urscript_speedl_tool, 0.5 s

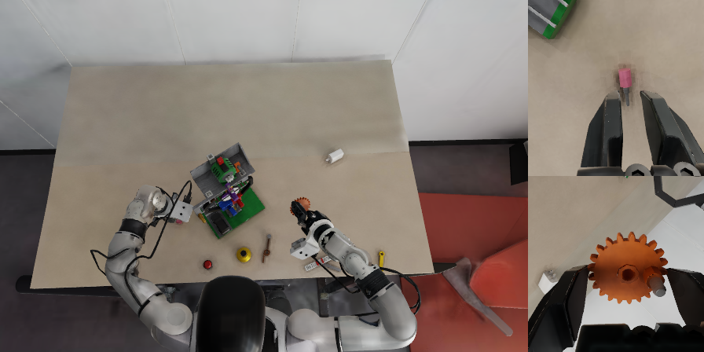R 105 889 275, -36 59 72, -72 -67 18, 58. L -262 1044 293, 18 98 -5, -30 0 -95, 15. Camera 1092, 1 92 38, 100 -1 0

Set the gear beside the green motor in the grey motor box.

speedl(in_tool([0.021, 0.134, 0.040, -0.59, -0.28, -0.24]), a=5) # right
rq_move(201) # right
speedl(in_tool([0.000, 0.000, 0.000, 0.00, 0.00, 0.00]), a=5) # left
rq_move(204) # left
